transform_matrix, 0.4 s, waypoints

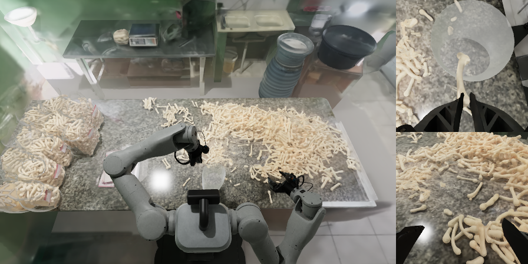R 260 -408 213, 76 30 -58, 37 -93 0, 82. L 321 0 271, -9 -29 -95, -98 20 4, 11. Camera -129 20 1285, 53 -1 -85, -1 -100 0
right matrix: 0.536 0.367 0.760 0.260 0.214 -0.930 0.298 -0.408 0.817 0.003 -0.577 0.213; gripper: 0.082
left matrix: -0.176 -0.980 -0.094 0.321 -0.938 0.196 -0.285 0.000 0.298 0.038 -0.954 0.271; gripper: 0.011

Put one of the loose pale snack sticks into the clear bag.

left matrix: -0.312 -0.950 -0.001 0.286 -0.950 0.312 0.006 -0.062 -0.005 0.003 -1.000 0.275; gripper: 0.009
